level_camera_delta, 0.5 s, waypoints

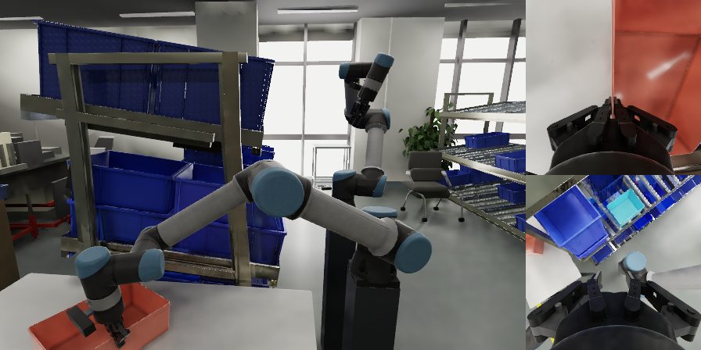R 422 62 1396, -33 92 19, 62 7 78, 50. L -403 637 714, 2 98 21, -80 -11 59, 4. Camera 718, 0 22 98, 100 0 0

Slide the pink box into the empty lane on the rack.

R500500500500500500501 L499456499500500501497
